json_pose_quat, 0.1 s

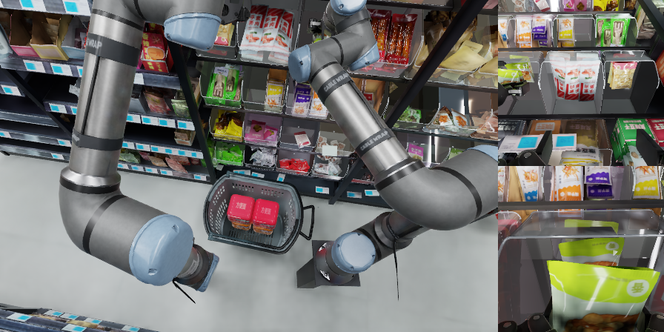R 653 -236 1166, 63 -9 -77, 14 99 0, 77. L 471 32 1407, 69 -10 -72, 14 99 0, 88. Camera -171 -4 1775, 47 2 -88, 3 -100 -1
{"right": {"position": [0.653, -0.236, 1.166], "rotation": [0.336, 0.066, 0.939, -0.023], "gripper": 0.077}, "left": {"position": [0.471, 0.032, 1.407], "rotation": [0.375, 0.066, 0.924, -0.027], "gripper": 0.088}}

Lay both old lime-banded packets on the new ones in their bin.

{"right": {"position": [0.671, -0.239, 1.155], "rotation": [0.352, 0.066, 0.933, -0.022], "gripper": 0.076}, "left": {"rotation": [0.374, 0.066, 0.925, -0.027]}}
